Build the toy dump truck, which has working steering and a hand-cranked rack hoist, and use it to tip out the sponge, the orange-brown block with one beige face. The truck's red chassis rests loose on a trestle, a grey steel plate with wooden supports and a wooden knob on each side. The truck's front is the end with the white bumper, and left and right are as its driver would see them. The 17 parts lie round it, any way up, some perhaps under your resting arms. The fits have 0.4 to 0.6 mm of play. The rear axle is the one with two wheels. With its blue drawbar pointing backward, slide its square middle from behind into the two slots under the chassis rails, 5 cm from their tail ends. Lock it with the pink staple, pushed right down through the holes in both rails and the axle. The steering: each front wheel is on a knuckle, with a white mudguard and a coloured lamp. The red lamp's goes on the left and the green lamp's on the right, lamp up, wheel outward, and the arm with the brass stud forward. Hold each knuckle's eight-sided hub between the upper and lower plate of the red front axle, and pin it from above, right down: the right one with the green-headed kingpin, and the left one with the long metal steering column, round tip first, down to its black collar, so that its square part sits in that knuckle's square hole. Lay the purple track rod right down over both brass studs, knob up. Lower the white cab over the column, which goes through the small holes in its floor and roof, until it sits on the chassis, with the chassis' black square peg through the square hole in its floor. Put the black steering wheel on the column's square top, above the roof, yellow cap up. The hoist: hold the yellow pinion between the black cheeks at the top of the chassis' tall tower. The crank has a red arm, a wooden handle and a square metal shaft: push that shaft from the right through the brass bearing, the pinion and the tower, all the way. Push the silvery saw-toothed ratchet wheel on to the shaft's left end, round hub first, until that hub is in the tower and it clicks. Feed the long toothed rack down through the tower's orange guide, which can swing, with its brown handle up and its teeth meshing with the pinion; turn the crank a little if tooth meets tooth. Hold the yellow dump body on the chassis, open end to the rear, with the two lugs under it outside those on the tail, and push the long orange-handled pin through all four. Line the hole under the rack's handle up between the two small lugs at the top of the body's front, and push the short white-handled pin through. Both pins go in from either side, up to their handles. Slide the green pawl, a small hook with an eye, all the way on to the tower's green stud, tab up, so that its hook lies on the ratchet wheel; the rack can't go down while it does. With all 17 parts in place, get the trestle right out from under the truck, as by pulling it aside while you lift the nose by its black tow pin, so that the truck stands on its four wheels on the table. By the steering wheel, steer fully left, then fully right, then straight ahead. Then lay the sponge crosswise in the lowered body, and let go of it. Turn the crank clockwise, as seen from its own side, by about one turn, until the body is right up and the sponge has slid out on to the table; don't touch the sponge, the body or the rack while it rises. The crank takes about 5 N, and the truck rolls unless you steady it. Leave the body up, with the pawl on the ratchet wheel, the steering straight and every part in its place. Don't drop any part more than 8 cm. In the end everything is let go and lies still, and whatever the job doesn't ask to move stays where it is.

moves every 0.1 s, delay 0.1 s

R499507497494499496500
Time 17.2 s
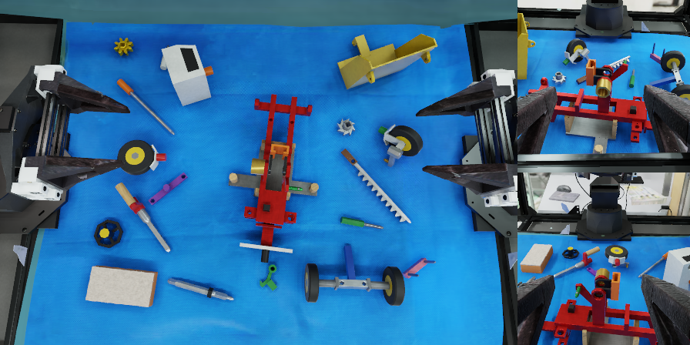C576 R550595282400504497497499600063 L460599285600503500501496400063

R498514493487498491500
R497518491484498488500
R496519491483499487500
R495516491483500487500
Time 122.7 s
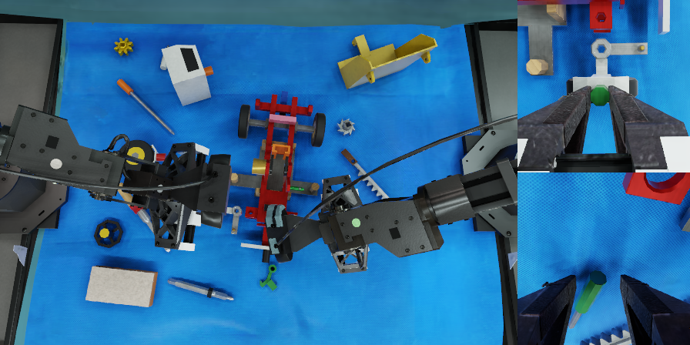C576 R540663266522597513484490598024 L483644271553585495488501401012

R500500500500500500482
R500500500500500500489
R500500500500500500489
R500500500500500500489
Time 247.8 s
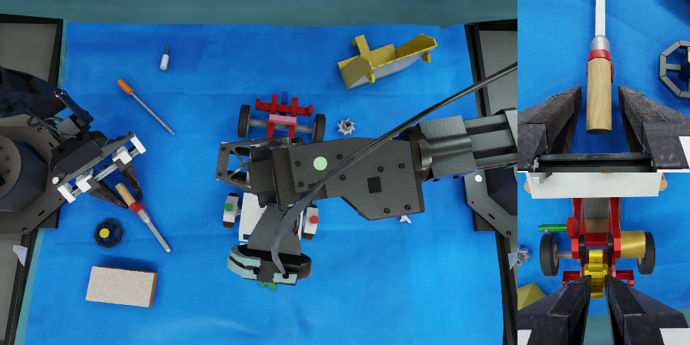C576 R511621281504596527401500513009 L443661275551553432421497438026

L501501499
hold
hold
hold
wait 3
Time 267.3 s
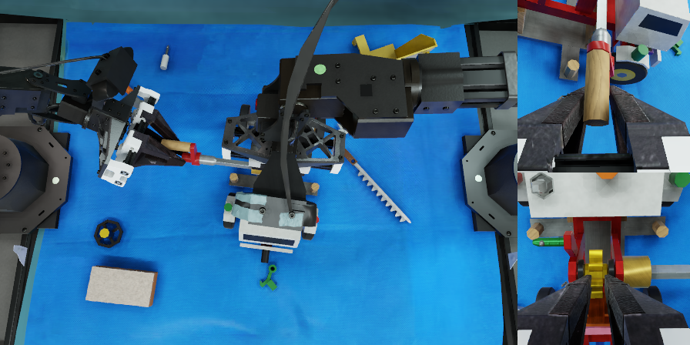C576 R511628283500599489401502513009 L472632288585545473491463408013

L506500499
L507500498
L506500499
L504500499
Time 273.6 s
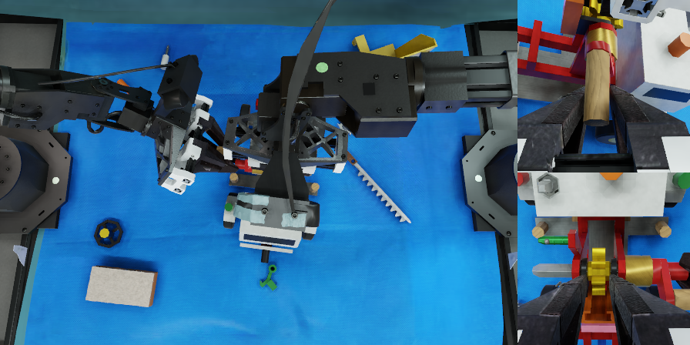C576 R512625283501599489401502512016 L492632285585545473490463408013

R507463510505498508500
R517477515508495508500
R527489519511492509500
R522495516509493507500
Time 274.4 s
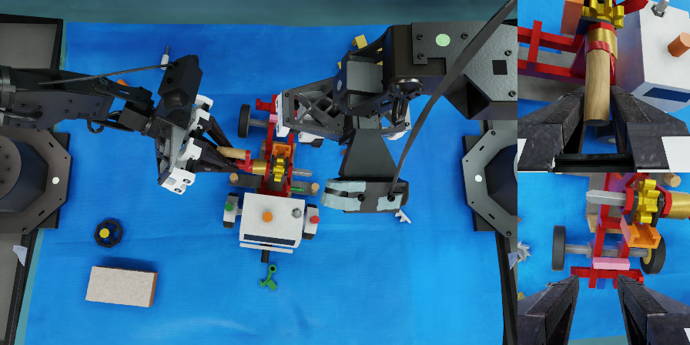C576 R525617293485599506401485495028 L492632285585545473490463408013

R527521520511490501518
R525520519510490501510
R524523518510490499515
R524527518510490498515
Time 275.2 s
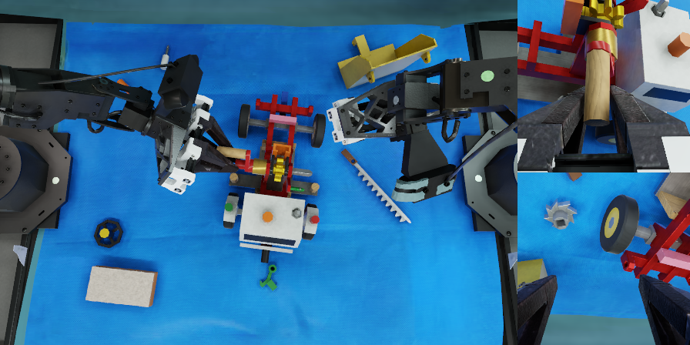C576 R543633305482596523406490468059 L492632285585545473490463408013

R513529510504495493500
R508521507502496494500
R505520505501497494500
R504520504501498494500
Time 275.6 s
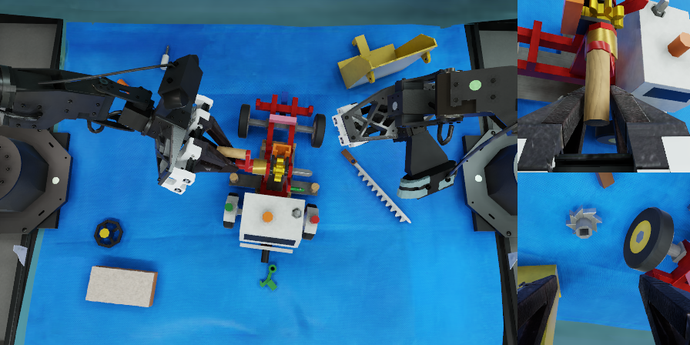C576 R547639307485596525407495463059 L492632285585545473490463408013

R504521503501498494500
R504518504501499495500
R504517503501499495500
R503515503501499496500
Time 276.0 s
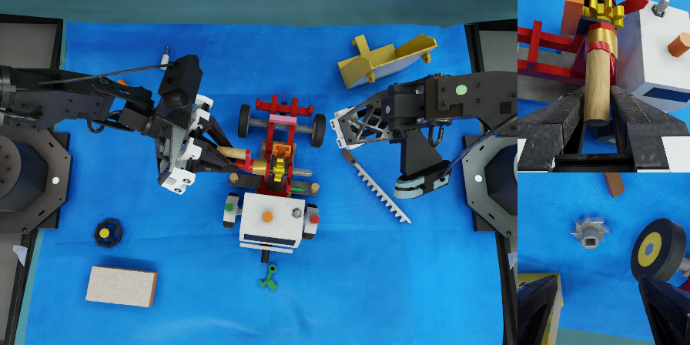C576 R548643308488596525408499462059 L492632285585545473490463408013

R502515503500499496500
R502515503500499497500
R502514503500499497500
R502511502500499497500
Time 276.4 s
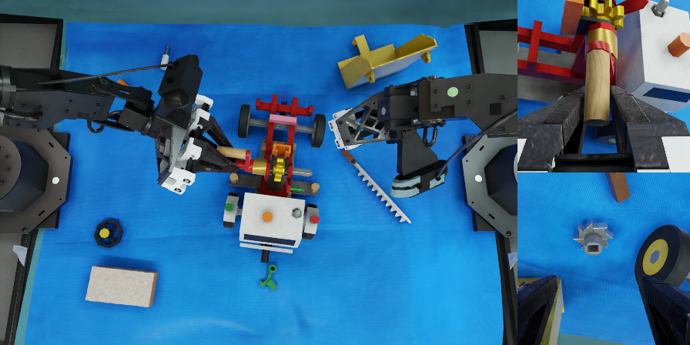C576 R548646309489596525408500461059 L492632285585545473490463408013

R502508502
R503508501501500497500
R501507501
R501508500
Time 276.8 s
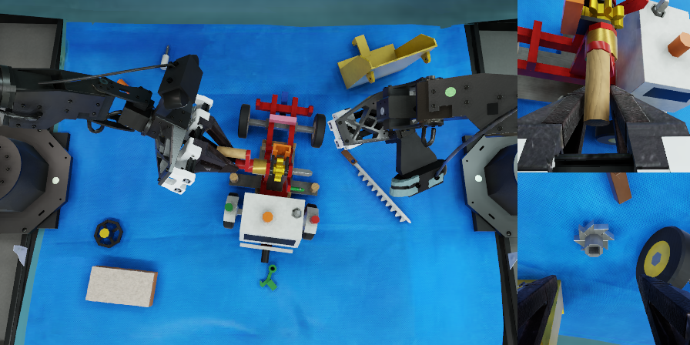C576 R548647309490596526408500461059 L492632285585545473490463408013

R502506500
R501503500
hold
hold
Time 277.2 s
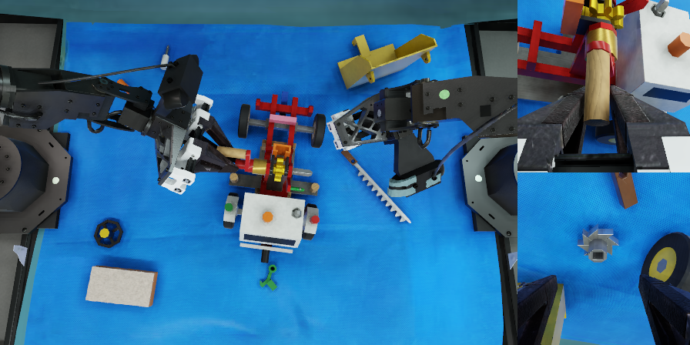C576 R548648310492596526408502461059 L492632285585545473490463408013

hold
hold
hold
R499509501500499500468
R498516503499500501468
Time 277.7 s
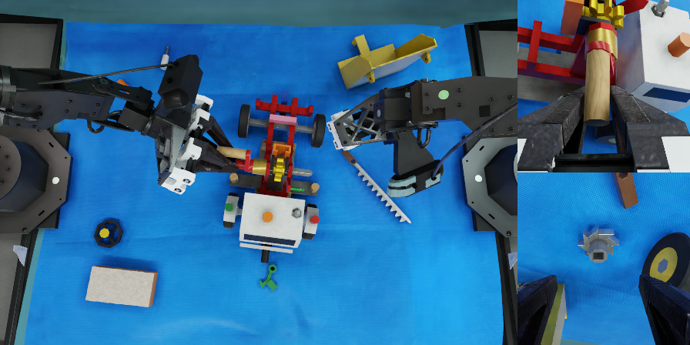C576 R548649310492596526408503461053 L492632285585545473490463408013

R498518504499500501481
R499512504
R500510505
R500510505
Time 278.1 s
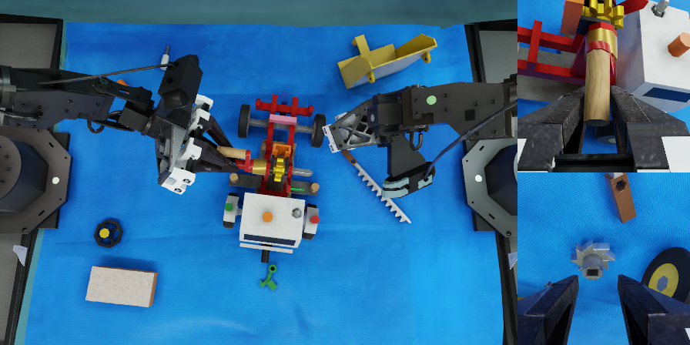C576 R547654310490596525408501460028 L492632285585545473490463408013

R500510506
R500509505
R501507505
R501507505
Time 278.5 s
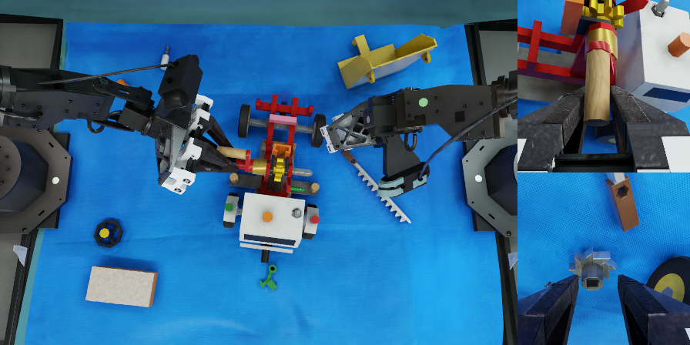C576 R547657311491596525408501460028 L492632285585545473490463408013

R501508505
R501505504
R501502503
R501500502
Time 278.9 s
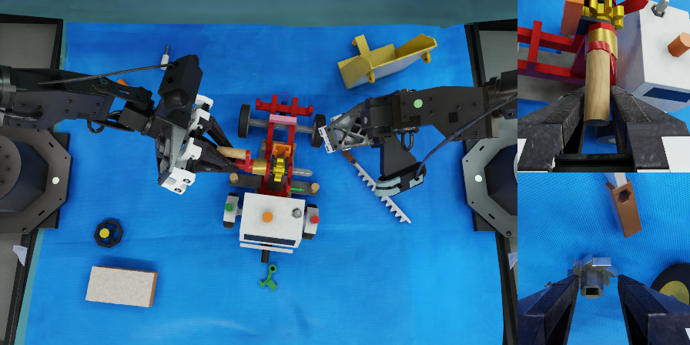C576 R547659311490596525408501460028 L492632285585545473490463408013

R502501502
R501500502
R501500502
hold
hold
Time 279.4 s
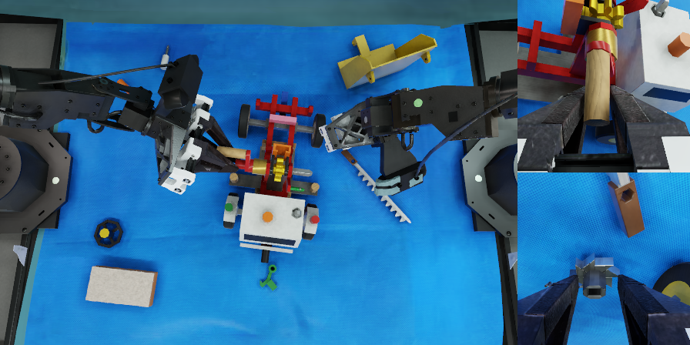C576 R547659312491596525408501461028 L492632285585545473490463408013

hold
hold
R500500501500500500471
R500500501500500500471
R500500500500500500485
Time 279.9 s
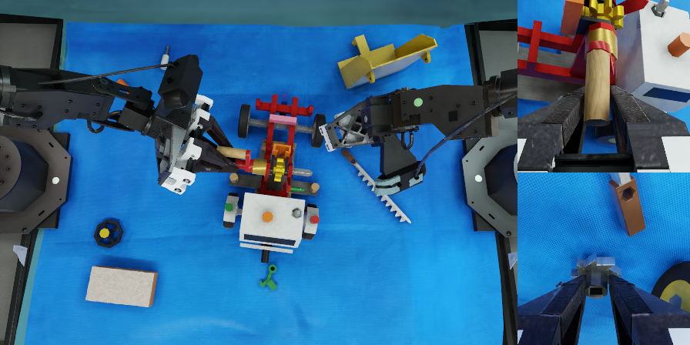C576 R547659312491596525408501461015 L492632285585545473490463408013

R499499500500500500485
R500499500500500500485
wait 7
R500483499500500502490
R499467499500501504490
R496465496497504511490
R493471494494507517490
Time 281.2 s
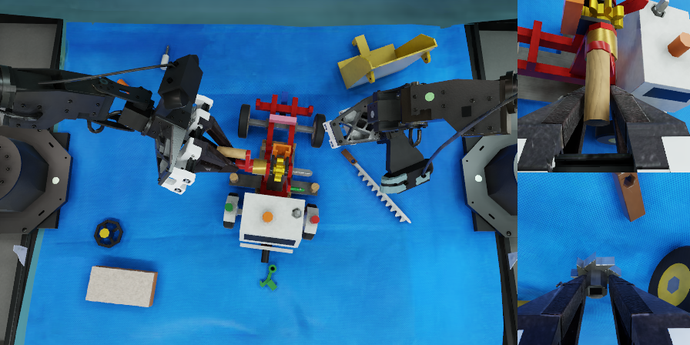C576 R548654312489596525407499462015 L492632285585545473490463408013

R493479492493509520490
R495485491492509520490
R495487490492509520490
R495487490492510520490
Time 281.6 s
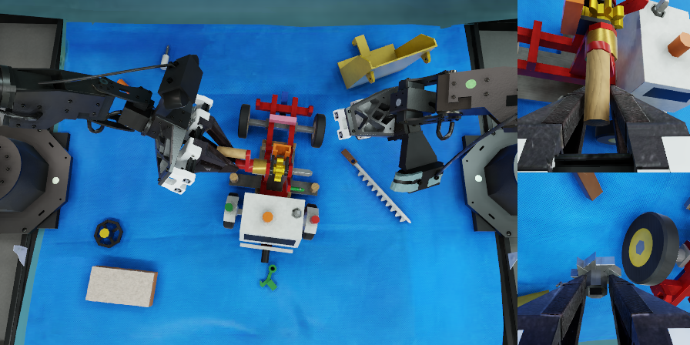C576 R546647309469593519407475472015 L492632285585545473490463408013

R495487490491510520490
R495489490491510520490
R494489489491510520490
R494489488491510520490
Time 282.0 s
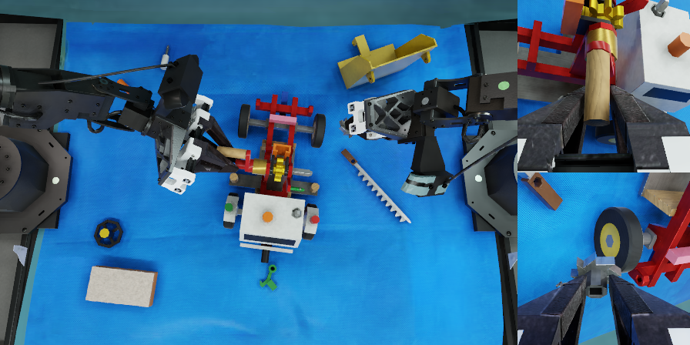C576 R544644305450585515414452486015 L492632285585545473490463408013

R493489488490510520490
R494490486490510520490
R493490485490510520490
R493490484490509519490
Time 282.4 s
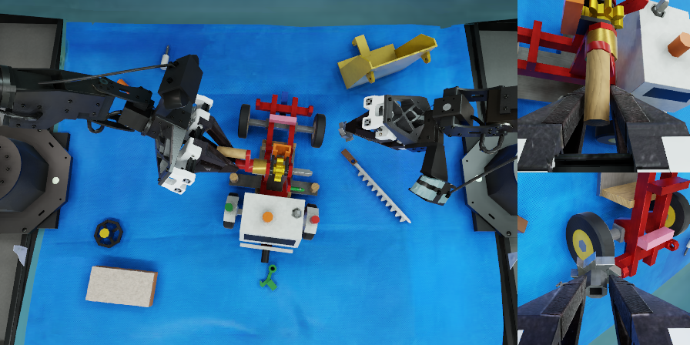C576 R542641301433573514427432504015 L492632285585545473490463408013

R493491484490509519490
R493490484490510519490
R493490484489511519490
R494490484489510519490
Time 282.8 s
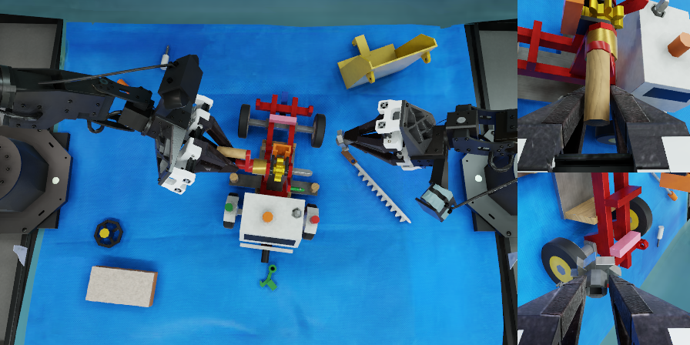C576 R539637296419557514445418519015 L492632285585545473490463408013

R494491483489510519490
R493490481490510519490
R493491479491510518490
R493492479492511518490
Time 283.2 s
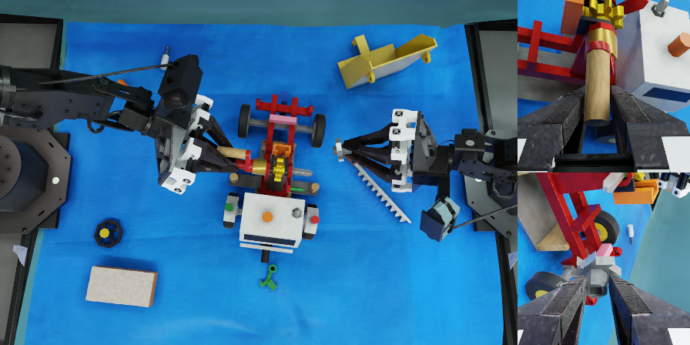C576 R536633290410539519469411534015 L492632285585545473490463408013

R493495479495512517490
R493496481498512516490
R494497485500509512490
R493498489501508509490
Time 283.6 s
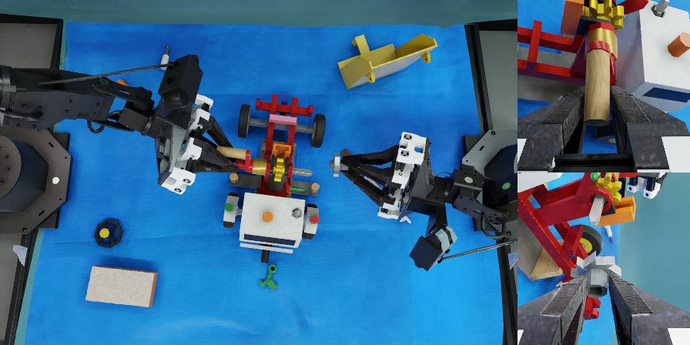C576 R534632283407523530490409541015 L492632285585545473490463408013

R492500491502507508490
R492501490502506507490
R493501490502505507490
R495500492501503505490
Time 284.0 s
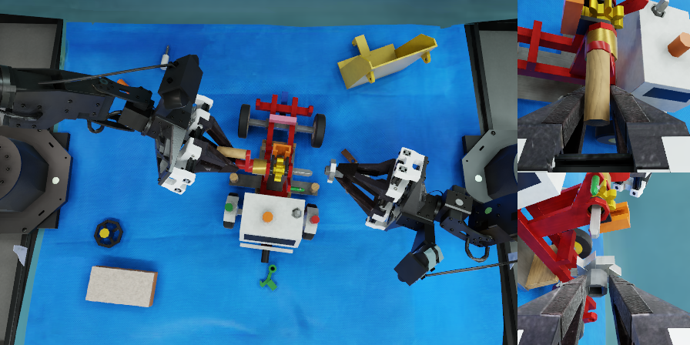C576 R532633281409515538501408538015 L492632285585545473490463408013

R494499495500501504490
R492498497
R491499499
R493498500
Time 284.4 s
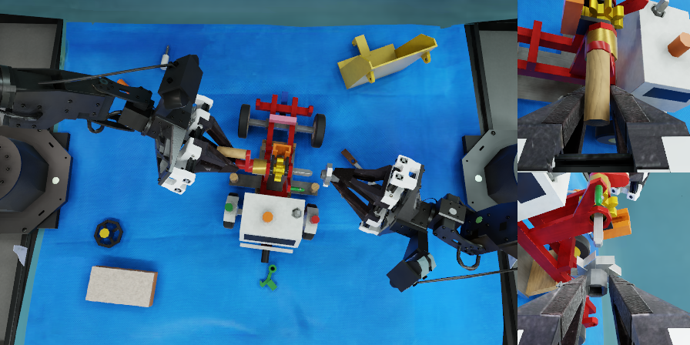C576 R530634279409512540504407537015 L492632285585545473490463408013

R495498500
R497498499
R497498498
R498498498
R498498498
R498499499
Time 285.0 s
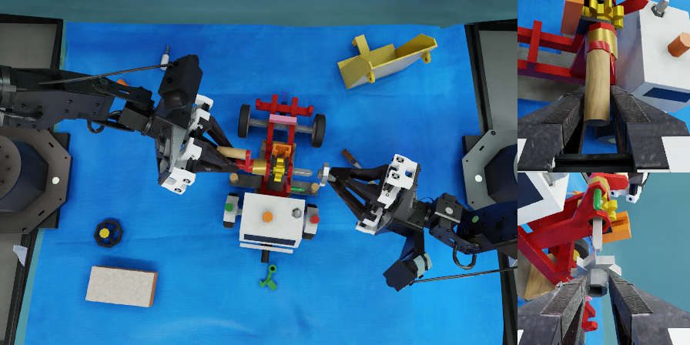C576 R529633280409512540504407537015 L492632285585545473490463408013

R499499499
hold
hold
hold
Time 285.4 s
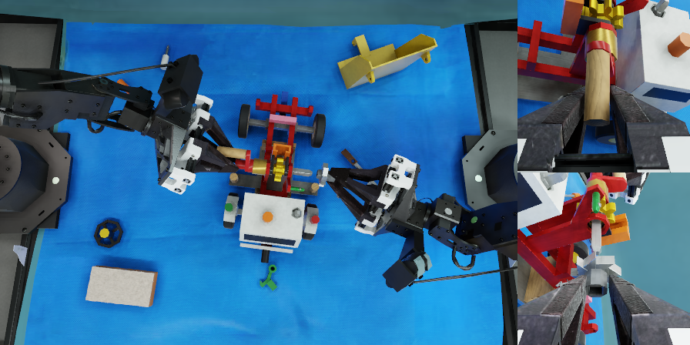C576 R529633279409511540505407538015 L492632285585545473490463408013

R497499500
R495500501
R495500502
R495501501
R495501500
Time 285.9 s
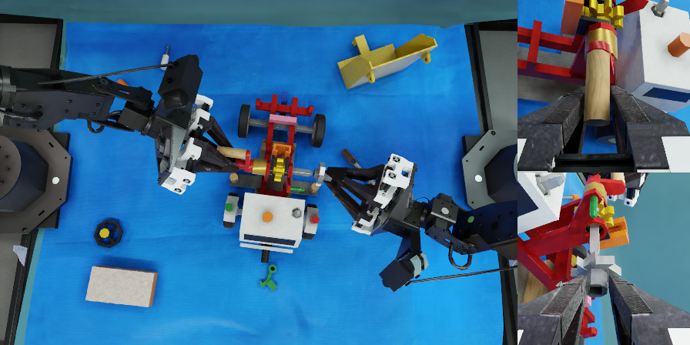C576 R528633280409511540506408538015 L492632285585545473490463408013

R495501501
R496501502
R496500501
R494500501
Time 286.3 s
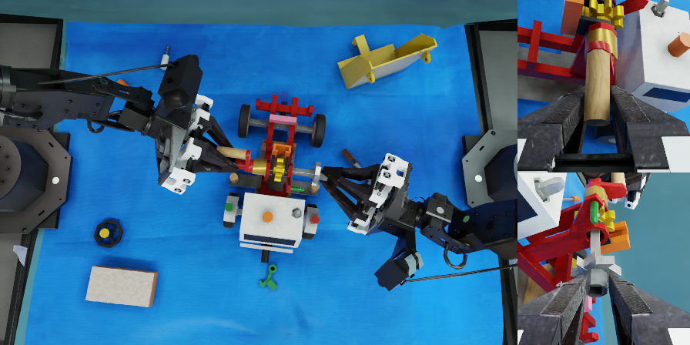C576 R526633280409511540506408538015 L492632285585545473490463408013

R493500501
R493500502
R493500501
R492500502
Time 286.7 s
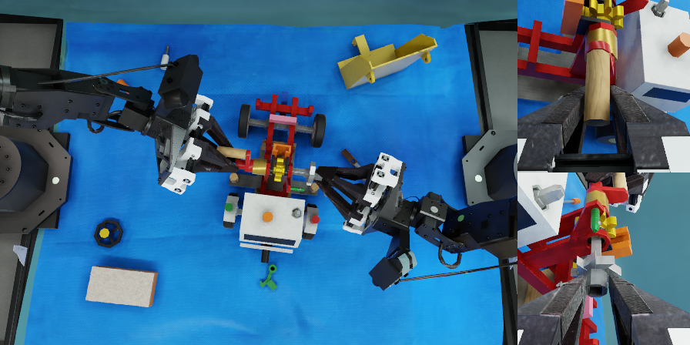C576 R524633280409511540506408539015 L492632285585545473490463408013

R493500501
R493500502
R493499502
R494499502
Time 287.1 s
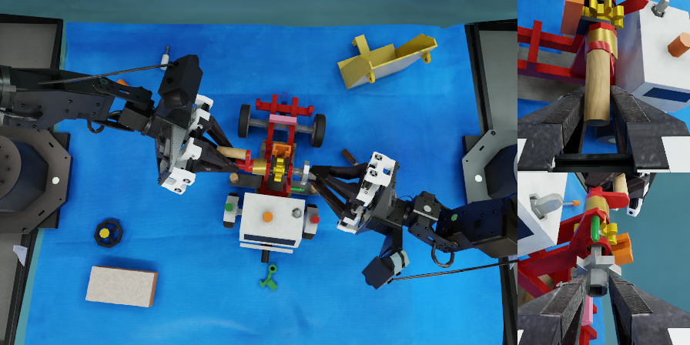C576 R522633280409511540506408538015 L492632285585545473490463408013

R492499502
R490499502
R491499502
R490499501
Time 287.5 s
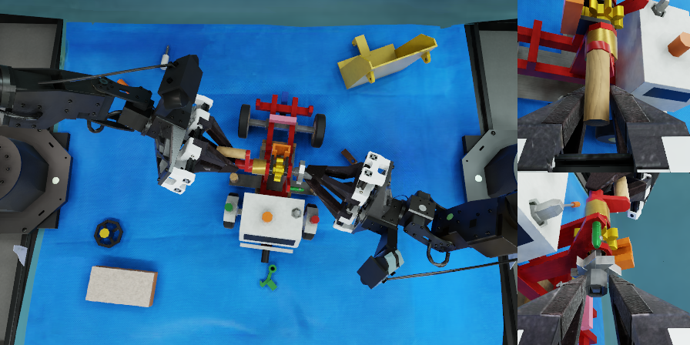C576 R520633280409511540505408538015 L492632285585545473490463408013

R490499502
R500500500
R500500500
hold
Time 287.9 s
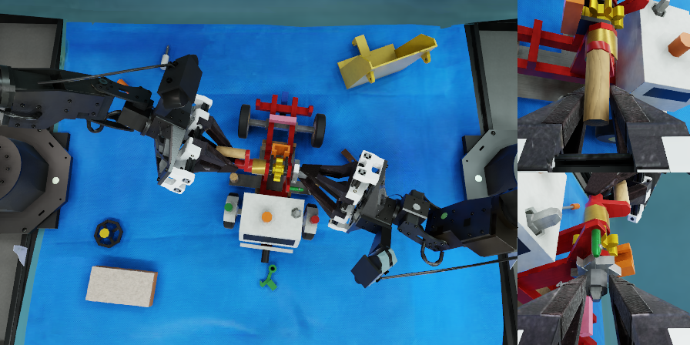C576 R518633281409511540506408538015 L492632285585545473490463408013

hold
R498500500
R495500502499499499490
R494499501
R495499501
R497499501
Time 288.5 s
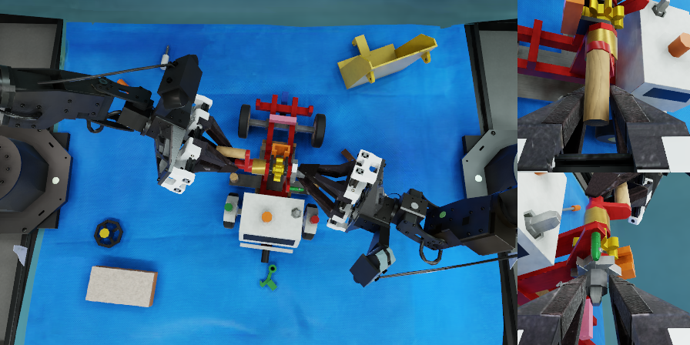C576 R517633281409511539505408538015 L492632285585545473490463408013

R497499502
R497499501
R497499501
R497499501
R497499501
R497499501
R497499501
R499499500
R500499499
R500499500500500499514
R500499500500500499512
R500500500500500499509
R500498500
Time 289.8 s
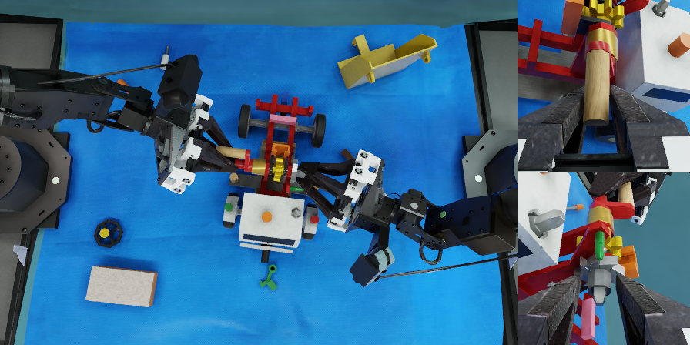C576 R517634281409513539504408539026 L492632285585545473490463408013

R500497500
R500498500
R500497500
R500498500
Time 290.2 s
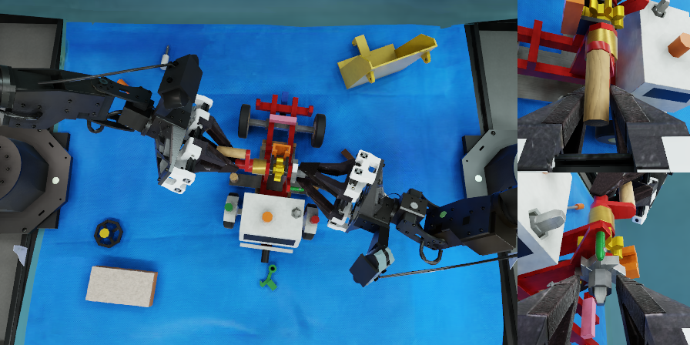C576 R517634281409513539503408539026 L492632285585545473490463408013

R511497495
R522497490
R525500489493498499500
R523503492487496498500
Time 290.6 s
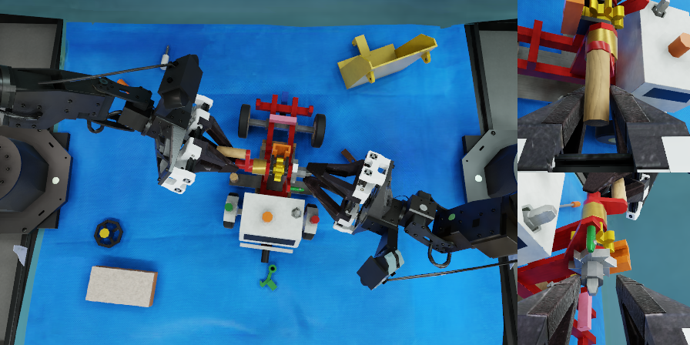C576 R521632279409513540505409540026 L492632285585545473490463408013

R517506501482496498500
R512509504480496497500
R508509507479497497500
R507510507479498496500
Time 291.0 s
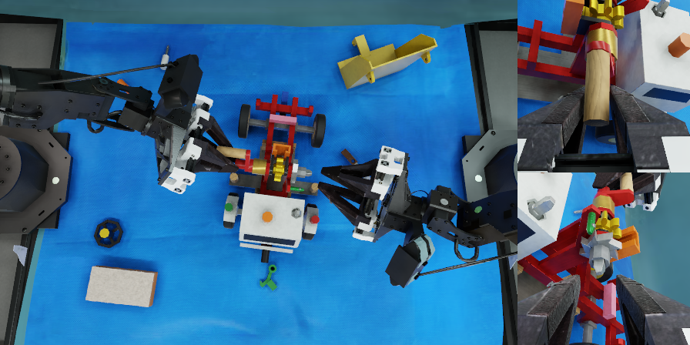C576 R526632278408522531502420560026 L492632285585545473490463408013

R507511507479498495500
R508511506479499495500
R508511507480500494500
R508512506480500494500
